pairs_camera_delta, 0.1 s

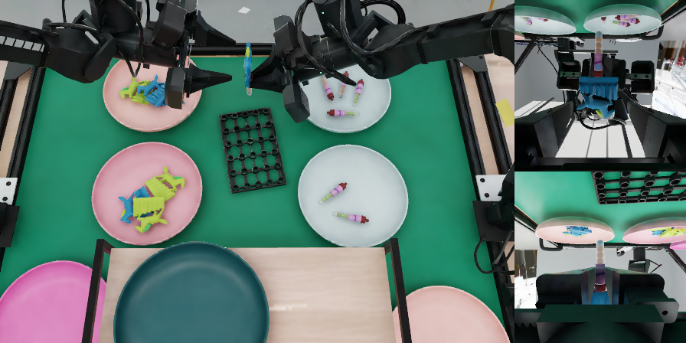R -8 -160 754, -91 23 34, 8 92 -39, 10. L -50 -185 708, 98 13 14, 6 -91 40, 67. Camera 749, 0 -39 -92

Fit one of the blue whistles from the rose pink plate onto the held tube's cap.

R: position x=+0 y=+0 z=+0 rotation rx=+0.0 ry=+0.1 rz=-0.1 grip=-10 | L: position x=+1 y=+2 z=-1 rotation rx=+0.4 ry=+0.0 rz=+0.4 grip=+1
